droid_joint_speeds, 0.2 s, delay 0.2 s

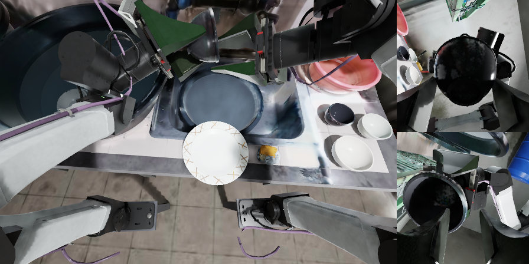R joints 5 80 84 -61 -53 100, 284 -45 535, 25 83 -50, -91 2 -42, 42. L joints -15 83 43 64 47 -95, 314 -8 535, 41 -87 27, -30 14 94, 77. Camera 42 4 752, 39 -2 -92, -2 -100 2

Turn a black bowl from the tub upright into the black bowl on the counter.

[0.01, -0.01, -0.01, 0.01, 0.00, 0.01, 0.52, 0.00, 0.00, 0.00, 0.00, 0.00, 0.00, 0.58]
